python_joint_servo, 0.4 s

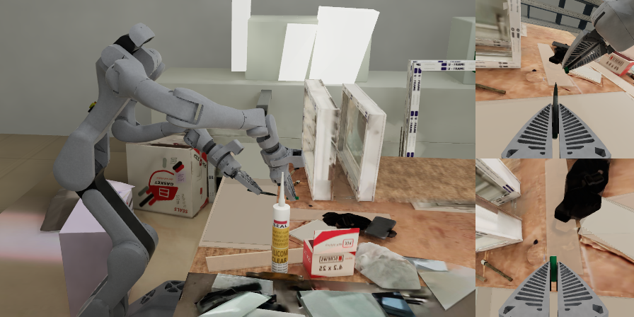R joints 33 -50 -103 -100 147 -20 -41, 577 -69 75, 32 33 -89, -7 -93 -37, 11. L joints 84 -1 18 -140 -2 52 -2, 444 8 59, 76 -35 -54, -27 -94 22, 9. Camera 544 -1768 840, -9 93 -34, 100 10 0
right.servo_j([0.572, -0.880, -1.797, -1.743, 2.557, -0.357, -0.722])
right.gripper.move(0.011)
left.servo_j([1.461, -0.025, 0.307, -2.441, -0.027, 0.904, -0.028])
left.gripper.move(0.009)

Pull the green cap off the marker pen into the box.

right.servo_j([0.649, -0.876, -1.776, -1.630, 2.322, -0.702, -0.635])
right.gripper.move(0.003)
left.servo_j([1.519, 0.041, 0.412, -2.408, 0.085, 0.801, 0.067])
left.gripper.move(0.000)
